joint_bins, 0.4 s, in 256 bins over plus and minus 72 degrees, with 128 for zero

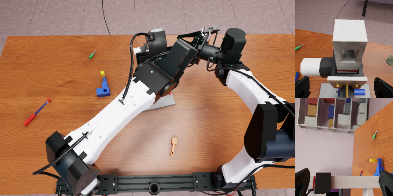R joints 1 109 74 19 -59 70, 492 -105 264, 49 86 -14, 4 -18 -98, 73. L joints -44 106 102 -44 -47 -38, 420 11 311, 85 20 -50, 22 -97 -1, 70. Camera 58 35 795, 37 -1 -93, -2 -100 1

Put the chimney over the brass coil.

133 153 159 99 173 83 203 131 116 124 128 152 131 196
